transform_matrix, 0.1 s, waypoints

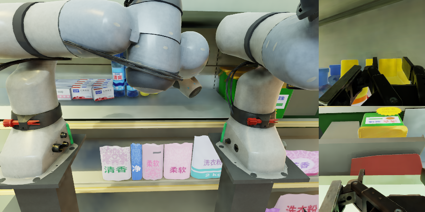R 141 -517 411, 50 -2 -86, 1 100 -1, 88. L 537 -38 228, 80 46 39, 51 -86 -2, 44. Camera -533 0 369, 92 -6 -38, -5 -100 2
right matrix: -0.865 0.012 0.502 0.141 0.003 1.000 -0.018 -0.517 -0.502 -0.014 -0.865 0.411; gripper: 0.088
left matrix: -0.324 0.509 0.798 0.537 -0.209 -0.861 0.464 -0.038 0.923 -0.016 0.385 0.228; gripper: 0.044

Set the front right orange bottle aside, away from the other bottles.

left matrix: -0.292 0.523 0.801 0.538 -0.180 -0.853 0.491 -0.035 0.939 -0.001 0.343 0.224; gripper: 0.000
